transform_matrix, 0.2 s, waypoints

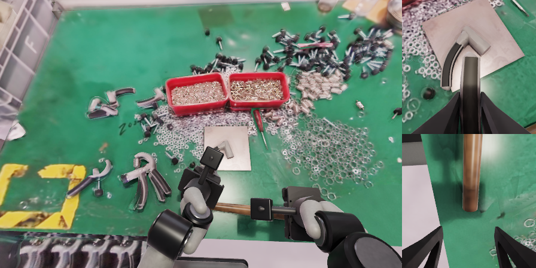R 407 -222 118, 1 0 -100, 100 -6 1, 55. L 510 -33 85, 60 -30 -74, -44 -90 1, 22. Camera 385 -27 654, 39 4 -92, 3 -100 -3
right matrix: 0.055 0.998 0.014 0.407 0.998 -0.055 -0.001 -0.222 -0.001 0.014 -1.000 0.118; gripper: 0.055
left matrix: 0.669 -0.444 0.596 0.510 -0.327 -0.896 -0.300 -0.033 0.667 0.005 -0.745 0.085; gripper: 0.022

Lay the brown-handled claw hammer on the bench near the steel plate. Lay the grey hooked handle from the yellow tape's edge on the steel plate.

right matrix: 0.066 0.998 -0.014 0.392 0.998 -0.066 0.003 -0.273 0.002 -0.014 -1.000 0.112; gripper: 0.056
left matrix: 0.625 -0.534 0.570 0.514 -0.387 -0.846 -0.367 -0.086 0.678 0.009 -0.735 0.081; gripper: 0.000
